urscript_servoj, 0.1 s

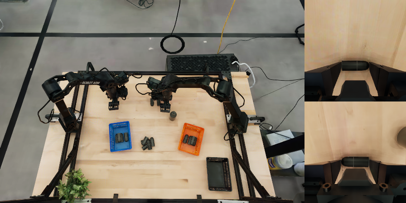R joints -22 129 94 -54 0 -16, 160 -70 14, 0 0 -100, -100 10 0, 51. L joints 40 103 55 -43 -1 33, 173 236 13, 0 1 -100, 100 10 0, 51. Camera -292 8 1031, 41 0 -91, 0 -100 0
servoj([-0.3832, 2.2441, 1.6383, -0.9508, -0.0045, -0.2829]) # right
rq_move(92) # right
servoj([0.6994, 1.7905, 0.9535, -0.7456, -0.0162, 0.5704]) # left
rq_move(91) # left

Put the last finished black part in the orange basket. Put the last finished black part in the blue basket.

servoj([-0.3832, 2.2393, 1.6399, -0.9577, -0.0045, -0.2829]) # right
rq_move(222) # right
servoj([0.6991, 1.7884, 0.9600, -0.7548, -0.0162, 0.5700]) # left
rq_move(222) # left
